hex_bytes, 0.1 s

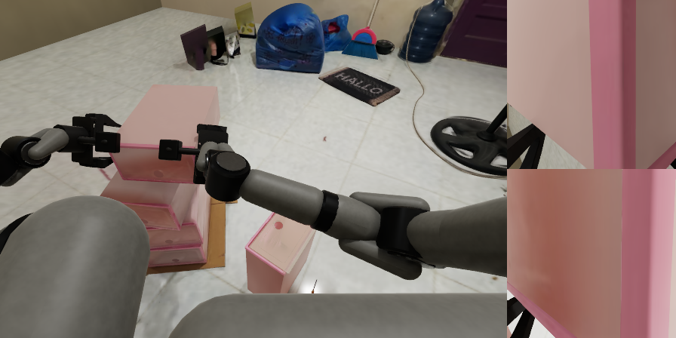R -122 432 461, -33 69 65, 7 -67 74, 89. L -347 407 489, 40 63 66, -8 75 -66, 76. Base. Camera 879, 0 72 69, 100 1 0

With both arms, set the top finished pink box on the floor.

78B80580F8157F67F00118498148587F880E7F825D8007FF7F8
